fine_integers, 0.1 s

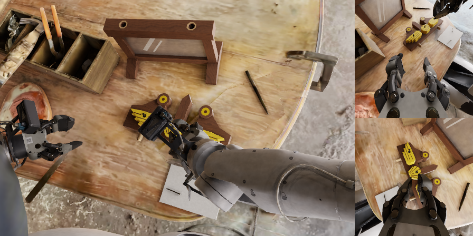R 361 78 99, 40 68 -62, 89 -45 7, 14. L 296 316 133, 56 -67 -49, -77 -64 0, 49. Camera 179 -161 851, 26 30 -92, 27 -94 -23
36136,7829,9872,-21178,-13502,-10888,1403,29573,31586,13289,21646,-10106,12707,4930

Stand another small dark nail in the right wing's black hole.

34954,6810,10136,-21550,-15434,-9684,1387,29572,31581,13291,21627,-10131,12685,5005
